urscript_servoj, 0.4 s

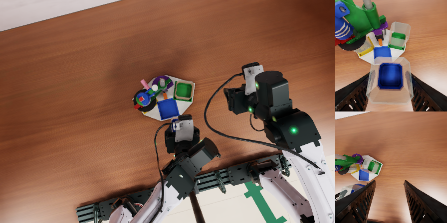R joints 5 71 62 -50 -6 10, 303 -205 201, 51 13 -85, -1 -99 -16, 59. L joints -62 88 54 -29 -29 -44, 233 -18 112, 62 -13 -77, -19 -98 1, 64. Camera 263 22 888, 4 -1 -100, -26 -97 0
servoj([0.0852, 1.2344, 1.0806, -0.8808, -0.0983, 0.1720]) # right
rq_move(94) # right
servoj([-1.0836, 1.5412, 0.9359, -0.5088, -0.5060, -0.7715]) # left
rq_move(82) # left

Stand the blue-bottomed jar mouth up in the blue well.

rq_move(91) # right
servoj([-1.0096, 1.6618, 0.9568, -0.3861, -0.6063, -0.8368]) # left
rq_move(111) # left
